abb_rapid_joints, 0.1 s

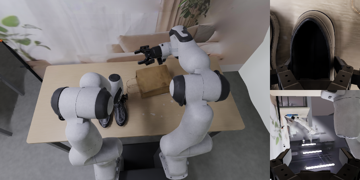R joints 0 13 -7 -113 76 81 10, 539 -24 383, -15 98 -13, -99 -15 4, 85. L joints 6 7 -19 -154 7 160 -68, 399 123 51, 0 0 -100, 8 -100 0, 68. Camera -147 36 1157, 50 -3 -86, -8 -100 -1
T_ROB_R: MoveAbsJ [0.4,12.8,-7.3,-112.7,76.3,80.8,9.8], vmax, fine, tool0;
T_ROB_R: g_MoveTo 85.0;
T_ROB_L: MoveAbsJ [6.3,6.6,-19.0,-154.0,6.7,159.9,-68.4], vmax, fine, tool0;
T_ROB_L: g_MoveTo 68.0;

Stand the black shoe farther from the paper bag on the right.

T_ROB_L: MoveAbsJ [6.3,4.6,-19.5,-154.3,4.9,158.8,-66.7], vmax, fine, tool0;
T_ROB_L: g_MoveTo 84.8;
